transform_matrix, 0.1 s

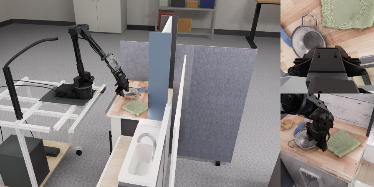R 227 5 49, 15 30 -94, -39 -86 -33, 35. Camera 567 -1086 660, -20 86 -48, 97 23 0
matrix: 0.908 -0.391 0.151 0.227 -0.419 -0.857 0.299 0.005 0.013 -0.335 -0.942 0.049; gripper: 0.035

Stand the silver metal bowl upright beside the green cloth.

matrix: 0.912 -0.385 0.145 0.229 -0.411 -0.861 0.301 0.012 0.009 -0.334 -0.943 0.033; gripper: 0.033
